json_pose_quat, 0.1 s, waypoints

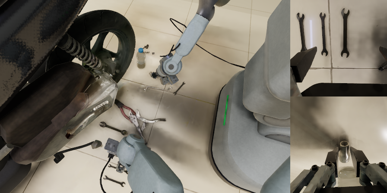R 450 -217 14, 41 -29 -87, 57 82 0, 22. L 432 328 92, 21 0 -98, 1 -100 0, 101. Camera 297 408 956, 14 -43 -89, -95 -31 0
{"right": {"position": [0.450, -0.217, 0.014], "rotation": [0.245, 0.287, 0.923, -0.079], "gripper": 0.022}, "left": {"position": [0.432, 0.328, 0.092], "rotation": [0.000, -0.995, -0.003, -0.104], "gripper": 0.101}}

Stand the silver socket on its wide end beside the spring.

{"right": {"position": [0.450, -0.215, 0.013], "rotation": [0.244, 0.286, 0.923, -0.078], "gripper": 0.000}, "left": {"position": [0.433, 0.328, 0.093], "rotation": [0.001, -0.994, -0.010, -0.105]}}
